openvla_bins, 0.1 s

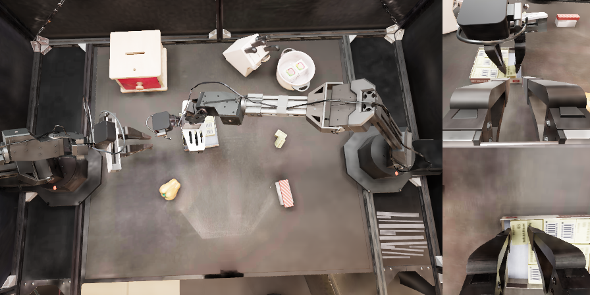R -101 -23 910, -29 37 88, -16 -93 34, 19. L -200 -16 817, 89 -4 45, 15 96 -22, 13. Camera 917, 0 -22 -98

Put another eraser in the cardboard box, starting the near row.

128 128 128 128 128 128 146 128 128 128 128 128 128 61
